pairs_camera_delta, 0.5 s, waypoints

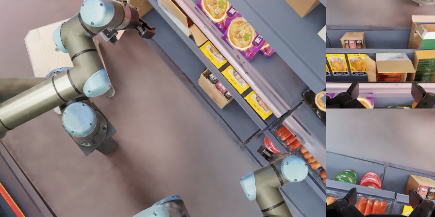R 402 189 1482, 6 4 100, -79 -61 7, 87. L -63 -287 1316, 36 -14 92, -65 -75 14, 88. Camera 1655, 0 -20 -98

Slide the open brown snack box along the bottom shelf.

R: position x=-121 y=-1 z=+166 rotation rx=-11.9 ry=-4.5 rz=-8.2 grip=+1
